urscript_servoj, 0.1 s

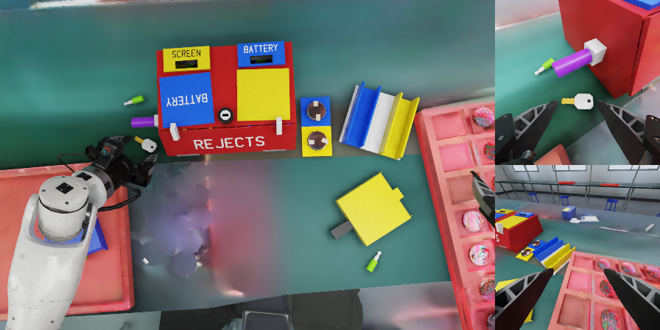R joints -104 -73 139 -113 -12 36 77, 356 -407 171, 76 31 -57, 37 -93 -1, 82. L joints 100 -48 -88 -100 -19 44 -26, 419 289 19, 54 -29 -79, -47 -88 0, 67. Camera 301 -1 868, 9 5 -99, 0 -100 -5
servoj([-1.8173, -1.2691, 2.4259, -1.9675, -0.2116, 0.6348, 1.3482]) # right
rq_move(0) # right
servoj([1.7433, -0.8330, -1.5279, -1.7527, -0.3392, 0.7637, -0.4563]) # left
rq_move(46) # left

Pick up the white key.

servoj([1.7219, -0.8326, -1.4949, -1.7290, -0.3542, 0.7471, -0.4303]) # left
rq_move(47) # left
